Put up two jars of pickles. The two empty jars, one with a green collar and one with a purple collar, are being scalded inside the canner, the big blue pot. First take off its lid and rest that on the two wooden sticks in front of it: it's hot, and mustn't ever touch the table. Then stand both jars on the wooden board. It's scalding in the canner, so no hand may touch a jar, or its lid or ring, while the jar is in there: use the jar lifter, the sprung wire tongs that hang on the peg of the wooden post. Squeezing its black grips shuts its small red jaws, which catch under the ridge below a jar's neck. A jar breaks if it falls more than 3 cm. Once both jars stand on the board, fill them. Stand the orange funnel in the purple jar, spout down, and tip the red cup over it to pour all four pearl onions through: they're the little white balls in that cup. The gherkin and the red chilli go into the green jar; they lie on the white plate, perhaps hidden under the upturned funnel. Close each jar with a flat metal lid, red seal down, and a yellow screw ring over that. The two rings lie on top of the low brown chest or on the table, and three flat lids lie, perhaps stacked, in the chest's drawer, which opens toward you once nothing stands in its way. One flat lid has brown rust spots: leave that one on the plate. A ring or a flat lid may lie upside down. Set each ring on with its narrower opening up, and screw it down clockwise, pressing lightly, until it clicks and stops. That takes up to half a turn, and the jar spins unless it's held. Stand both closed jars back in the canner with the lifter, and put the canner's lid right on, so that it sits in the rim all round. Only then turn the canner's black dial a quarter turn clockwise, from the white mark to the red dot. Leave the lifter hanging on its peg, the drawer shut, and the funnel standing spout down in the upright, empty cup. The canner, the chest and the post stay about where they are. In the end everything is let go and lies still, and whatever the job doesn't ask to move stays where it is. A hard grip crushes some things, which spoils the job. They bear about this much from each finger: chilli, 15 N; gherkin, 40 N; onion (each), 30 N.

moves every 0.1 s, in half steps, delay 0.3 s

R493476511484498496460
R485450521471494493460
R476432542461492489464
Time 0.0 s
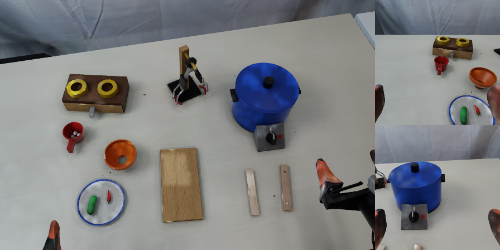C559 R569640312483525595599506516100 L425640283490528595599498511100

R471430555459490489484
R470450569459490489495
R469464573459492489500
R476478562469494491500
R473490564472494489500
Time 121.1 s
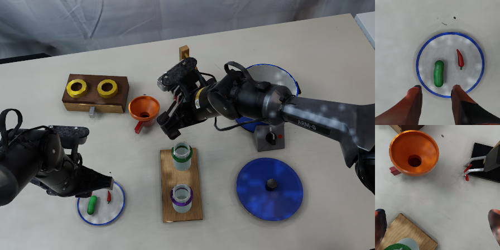C559 R495656349463583542575500566099 L440666308500600506600500492027

R565484476509512506500 L501552494477498503500
R578482471509514506500 L503562495477498503500
R560488479507510506500 L504550493481498502500
R560488479507510506500 L502530490487498501500
R565486476507512506500 L504514493494498501500
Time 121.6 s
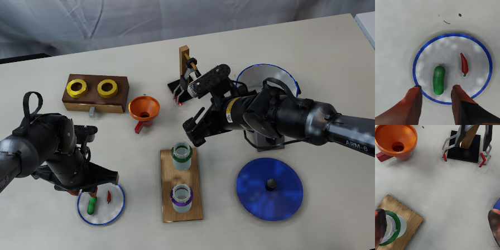C559 R509652343464579549581500559099 L440674310499600492600501493027

R576482470509514506500 L504508493
R558488478507510504500 L504506493
R559488476507510504500 L504506493
R565486474507510506500 L504508493
R577484468507514506500 L501506494
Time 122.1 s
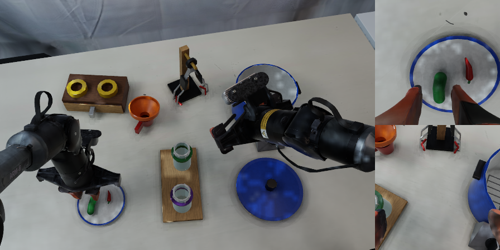C559 R522649338466575557585499552099 L440678309498599487600501493027

R559490476505510503500 L501506494
R559490474505510503500 L499502496
R570490473505512503500
R579490467505512503500
R564498471502510502500
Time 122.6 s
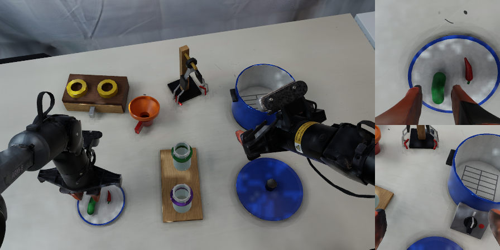C559 R535644333468570563589500545099 L440679309498599486600501494027

R553500473500508500500
R547500476500508500500
R544500477500508500500
R537504480
R529506482498504502500
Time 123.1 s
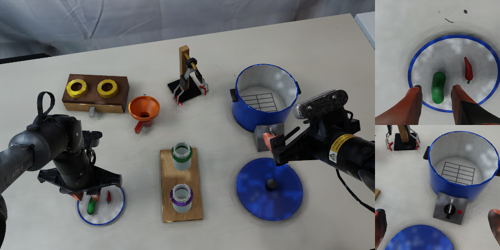C559 R547641329470566569592500539099 L440679309498599486600501494027

R522506484498502502500
R519506488498502500500
R517506487498502500500
R517506487498502500500
R517508487498502502500
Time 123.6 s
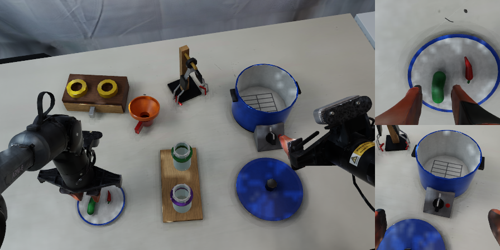C559 R554639326473564572594501535099 L440679309498599485600501494027

R510508490
R504510491
R502510492
R501510494
R501510494
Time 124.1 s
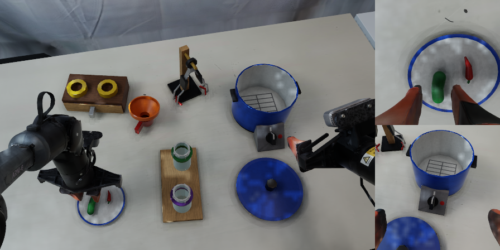C559 R557638325473563573594501534099 L440679309498599485600501494027

R499510496
R499508496
R500506498
hold
hold
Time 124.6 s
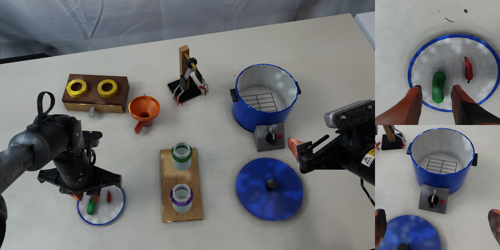C559 R557639324473563573594501534099 L440679309498599485600501494027

hold
hold
L502510498500512500500
L505520497500522500500
L505518497500522500500
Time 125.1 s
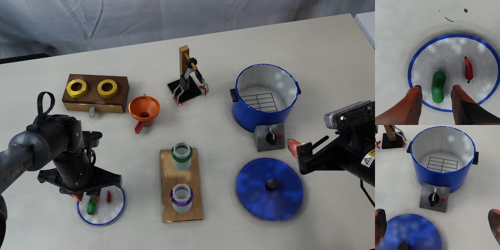C559 R557639324473564572594501534099 L440679309498599485600501494027

L503520503502514500500
L502518509504508499500
L502520511
L502522511
L502522509
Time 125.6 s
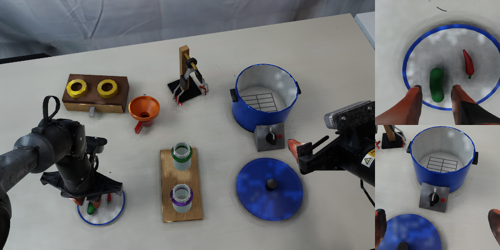C559 R557639324473564572594501534099 L441681306497598483599501485027

L502518509
L502512509
L502508511
L502504511
L502504509
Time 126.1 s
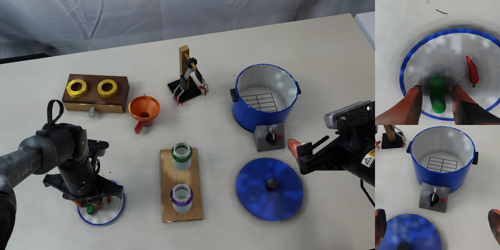C559 R557639324473564572594501534099 L440685307497598483599501484027

L502502509
L502504509
L503502507
L501502504
hold
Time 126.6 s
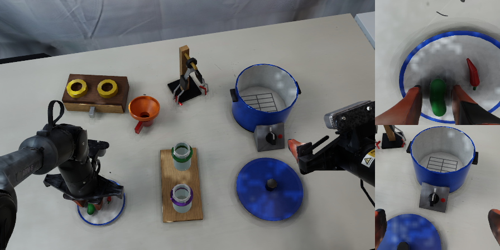C559 R557639324473564572594501534099 L440685307497599483599501484027

hold
hold
L500500500500500500484
L500500500500500500484
L500500500500500500492
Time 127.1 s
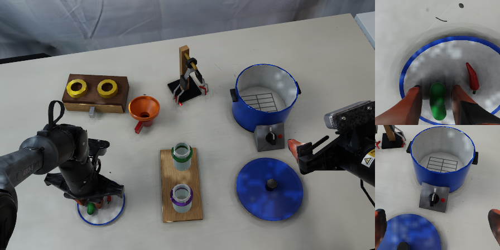C559 R557639324473564572594501534099 L441685308497599485599501483027

hold
hold
hold
L500500500500500500506
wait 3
L502472500
L502442500
L518424512516506500500
L534414524531510497500
L546430531542514495500
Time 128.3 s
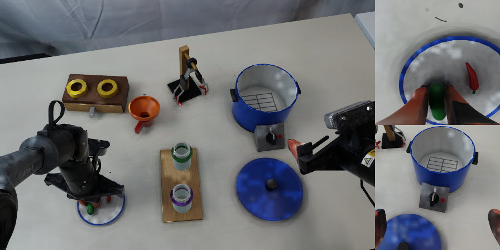C559 R557639324473564572594501534099 L441684308497599485599501483014

L550450532544514494500
L551464536547514492500
L555468539547514490500
L556466541548512488500
L560464544548512486500
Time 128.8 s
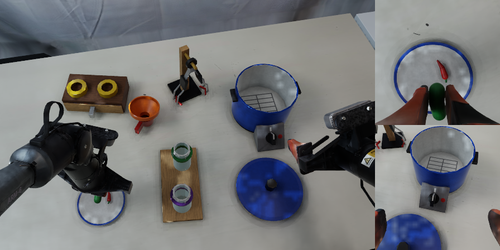C559 R557639324473564572594501534099 L448672311499600505596502474014

L562460545549512484500
L564458545549512482500
L568456546548512480500
L569456548548512480500
L571452549548512478500
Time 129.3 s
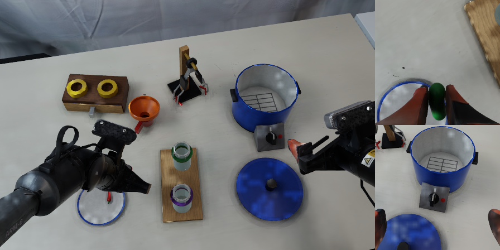C559 R557639324473564572594501534099 L460668319508594534593505464014

L573450549547512476500
L575450548545512473500
L577452548543512471500
L578456546542512470500
L578458544540512470500
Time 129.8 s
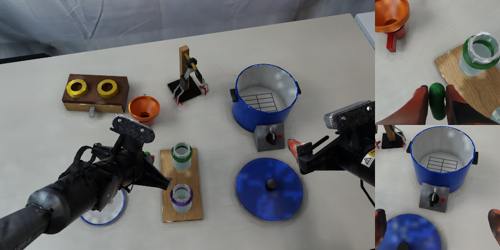C559 R557639324473564572594501534099 L474661327524578558590505456014

L554466533528508478500
L547476527525506479500
L546482525525506479500
L536484521520504484500
L519498508511502488500
